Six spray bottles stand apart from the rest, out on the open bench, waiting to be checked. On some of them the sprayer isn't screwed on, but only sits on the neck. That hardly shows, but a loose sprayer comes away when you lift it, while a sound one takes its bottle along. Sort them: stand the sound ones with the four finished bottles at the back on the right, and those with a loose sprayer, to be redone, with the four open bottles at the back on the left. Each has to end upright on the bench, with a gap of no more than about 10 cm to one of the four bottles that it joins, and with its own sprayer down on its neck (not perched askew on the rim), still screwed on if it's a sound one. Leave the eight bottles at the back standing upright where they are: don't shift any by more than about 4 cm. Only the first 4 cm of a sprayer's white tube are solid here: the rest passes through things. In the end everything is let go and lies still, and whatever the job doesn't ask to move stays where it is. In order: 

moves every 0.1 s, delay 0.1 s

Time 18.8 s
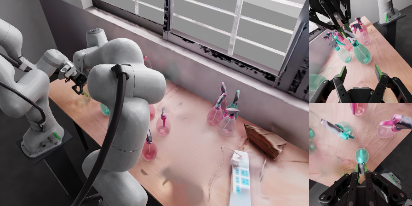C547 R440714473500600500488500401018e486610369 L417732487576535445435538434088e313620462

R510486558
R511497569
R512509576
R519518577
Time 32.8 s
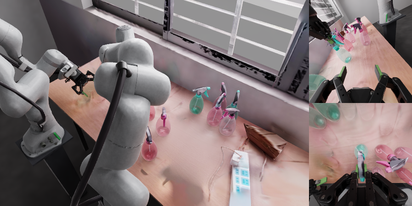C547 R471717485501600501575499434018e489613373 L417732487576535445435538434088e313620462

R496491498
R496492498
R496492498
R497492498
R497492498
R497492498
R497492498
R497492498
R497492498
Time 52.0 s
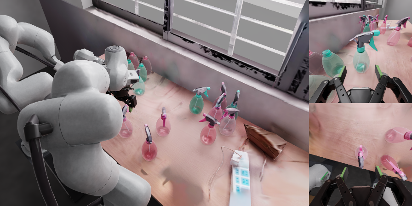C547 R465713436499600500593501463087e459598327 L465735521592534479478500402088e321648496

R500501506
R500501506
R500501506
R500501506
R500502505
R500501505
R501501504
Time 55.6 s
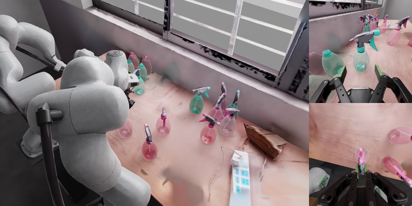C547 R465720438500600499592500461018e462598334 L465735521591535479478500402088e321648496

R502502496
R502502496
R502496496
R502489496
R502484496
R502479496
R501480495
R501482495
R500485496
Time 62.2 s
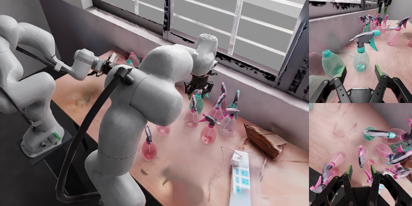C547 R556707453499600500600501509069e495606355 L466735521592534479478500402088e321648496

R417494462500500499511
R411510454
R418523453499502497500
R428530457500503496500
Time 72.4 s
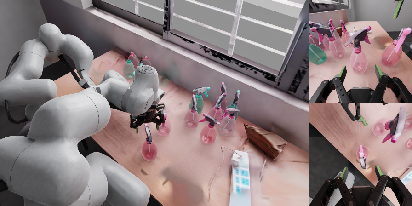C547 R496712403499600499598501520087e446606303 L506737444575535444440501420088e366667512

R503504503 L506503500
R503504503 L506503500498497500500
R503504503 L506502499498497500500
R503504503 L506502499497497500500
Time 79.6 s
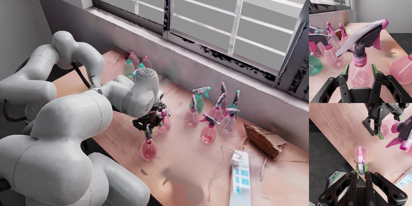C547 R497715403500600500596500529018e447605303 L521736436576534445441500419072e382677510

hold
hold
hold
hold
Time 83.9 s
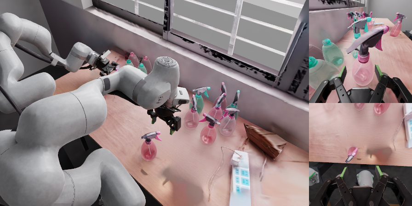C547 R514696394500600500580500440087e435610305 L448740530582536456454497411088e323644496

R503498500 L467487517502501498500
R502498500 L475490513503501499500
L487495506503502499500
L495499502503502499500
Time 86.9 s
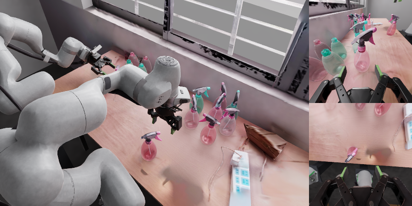C547 R514696394500600500582500442087e434609306 L435735535582536456453499412088e317641490

L471499435
L476499417500501500500
L482501405
L500504401501505504500
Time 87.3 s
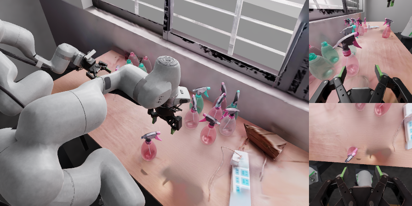C547 R514696394500600500582500442087e434609306 L431733519584530456453501412088e309640482

L515506401501508506500
L532507407501511506500
L542508413501513506500
L549509419501515506500e547485534
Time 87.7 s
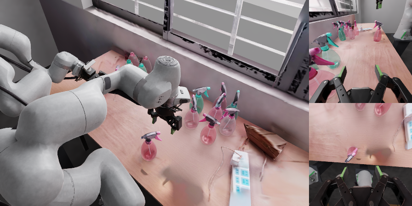C547 R514696394500600500582500442087e434609306 L437732491581530450447502415088e306637476

L554510422501516505500e555492544
L557509424501517504500
L558508425501517503500
L559505425500516502500
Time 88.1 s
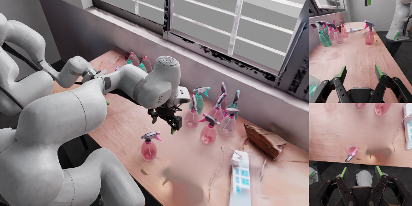C547 R514696394500600500582500442087e434609306 L453733467570534437433501426088e319636487

L560502426499514501500
L560500426497512501500
L559499425496511501500
L554500424496508502500
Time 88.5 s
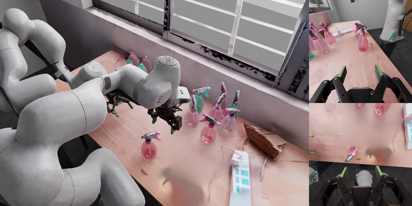C547 R514696394500600500582500442087e434609306 L469734443558536427421504439088e340641500

L550502424496505502500
L543506432496502503500e569544520
L537510440495500503500
L529511455495498503500
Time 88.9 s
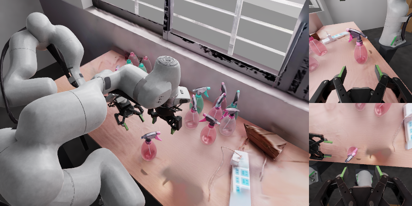C547 R514696394500600500582500442087e434609306 L483734421552537423416504445088e361650508

L523514467495498502500
L514513481496498503500
L507511490497499503500
L502509495498500502500
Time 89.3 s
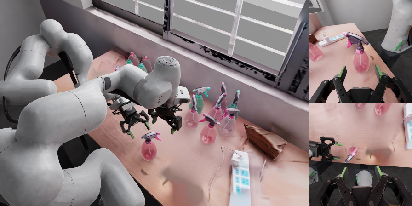C547 R514696394500600500582500442087e434609306 L490735412553534423417502444088e372660510

L499509497
L498509496
L497509496
L497509495
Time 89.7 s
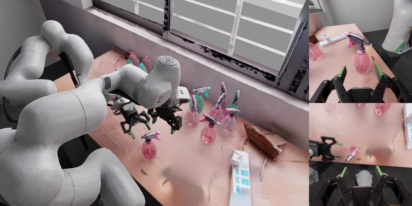C547 R514696394500600500582500442087e434609306 L491735412554534423417502444088e372661510

L497509495
L497509495
L497509495
L497509495
L498508495
L499505495
L500502496
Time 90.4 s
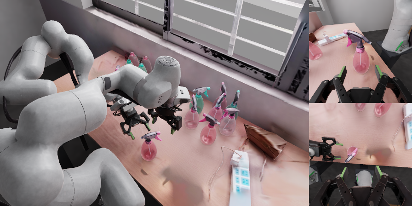C547 R514696394500600500582500442087e434609306 L490737411553534422417501444088e373661510

L501501498
hold
hold
hold
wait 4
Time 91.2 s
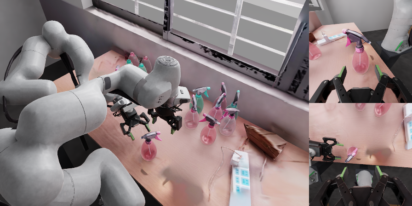C547 R514696394500600500582500442087e434609306 L490737411553535422417500444088e373662510

hold
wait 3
L503501495
L507504489
L514508479
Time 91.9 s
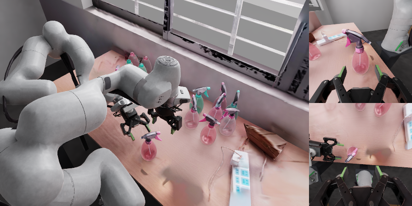C547 R514696394500600500582500442087e434609306 L491737410552534422417500445088e375662510

L520513471
L524515468
L525516468
L521513476
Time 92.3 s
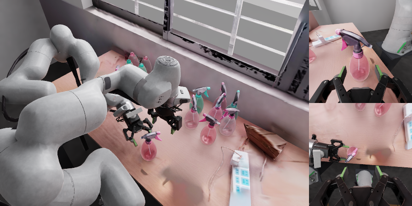C547 R514696394500600500582500442087e434609306 L495740402551534421416500446088e383667509

L516509485
L510505495500497500460
L505501502501497500460
L502500505501498500460
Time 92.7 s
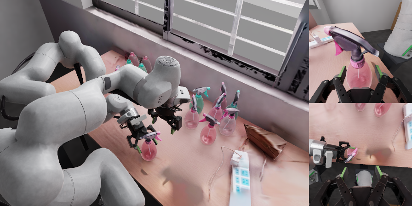C547 R514696394500600500582500442087e434609306 L499743396551534421416499446081e390674507

L501499505502498500460
L500499505502498500460
L500499505502499500460
L500499505502499500460
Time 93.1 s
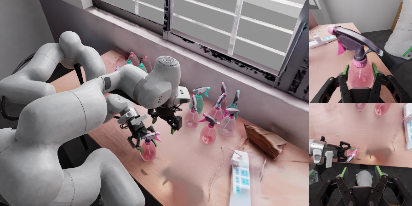C547 R514696394500600500582500442087e434609306 L500743396551533421416499445072e391675507

L500499505
L500499505
L500499505
L500499505
L500493505
L500487504
L498479502
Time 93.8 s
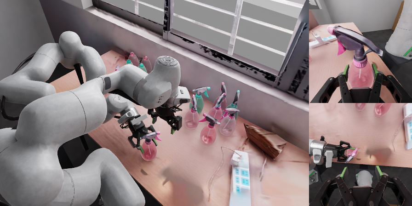C547 R514696394500600500582500442087e434609306 L500743396552534422417500444072e391675507

L496473501
L494479501
L491487501
L489495501502501503490
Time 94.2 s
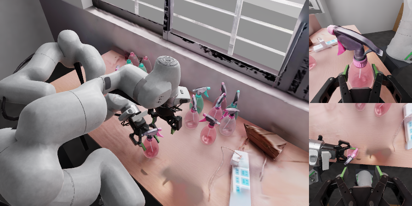C547 R514696394500600500582500442087e434609306 L503737397554532422417502444072e390673507

L489498501501501503490e495486500
L489499501501500503490
L490499501501500503490
L490498500501501503490
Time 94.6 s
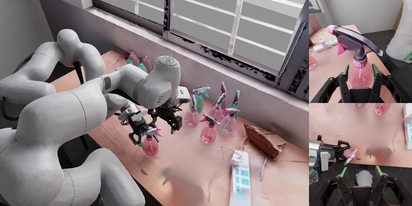C547 R514696394500600500582500442087e434609306 L502736397554533422417502444072e390672507

L491498500500501503490
L492498500
L492498500
L492498500
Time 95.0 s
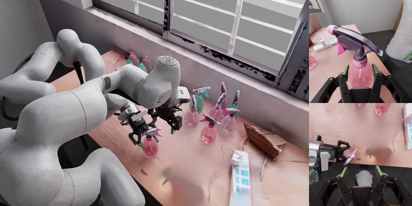C547 R514696394500600500582500442087e434609306 L502736397554533422418501443072e390672507

L492498500
L492498500
L492498500
L493498500
L495498500
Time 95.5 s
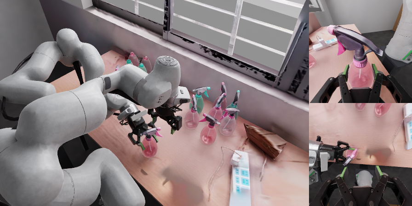C547 R514696394500600500582500442087e434609306 L501736397553533422418500443072e389671507

L498498500
hold
L502499500
L502499499
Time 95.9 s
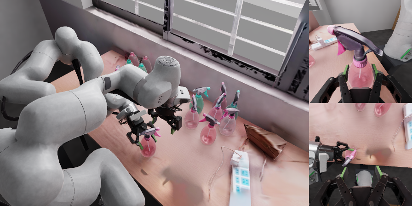C547 R514696394500600500582500442087e434609306 L499736397552535422417500444072e388668507

L502499499
L503498499
L503499499
L503499500
L503499499
L497497509
L491496519
L478495538500498499490
L468496554
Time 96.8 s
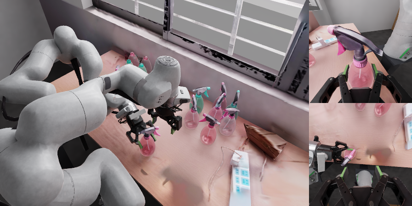C547 R514696394500600500582500442087e434609306 L498736399552535422417499444072e385666508

L458497567500495499490
L452498573501494499490
L449499575501492499490
L449499573501492498490
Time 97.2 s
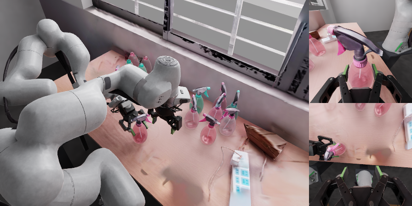C547 R514696394500600500582500442087e434609306 L486735419556535425421498439072e364658510

L451499571502491497490
L453498571502491497490e417477472
L454497571503490496490e423478465
L455496571502489496490
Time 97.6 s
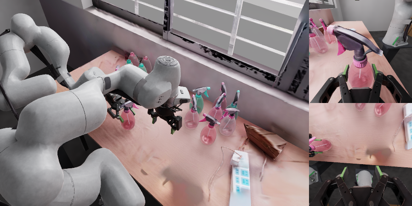C547 R514696394500600500582500442087e434609306 L469736442563535431427496431072e336649503

L455495572502489496490
L454495572503489496490
L454496573504490496490
L453496573504491496490
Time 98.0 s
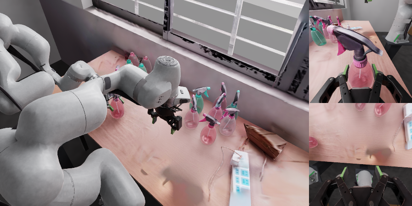C547 R514696394500600500582500442087e434609306 L453736462571535439437495423072e317641489

L453495574504492495490
L453495578505493495490
L453494581506495494490
L454494582506497494490
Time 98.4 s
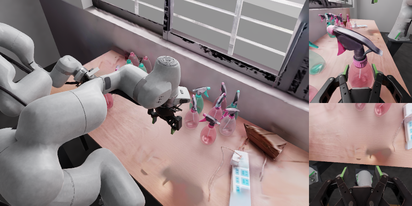C547 R514696394500600500582500442087e434609306 L436736481576536446444493417072e307634475

L455493584506499494490
L457493586506500494490
L466493591506501494490
L474494595506501493490
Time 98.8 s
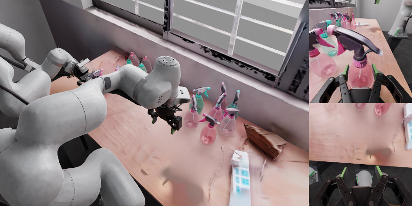C547 R514696394500600500582500442087e434609306 L418736502577536448447493416072e306632471

L499496597505501494490
L523497597504501493490
L553499589503501492490
L572503580501501490490
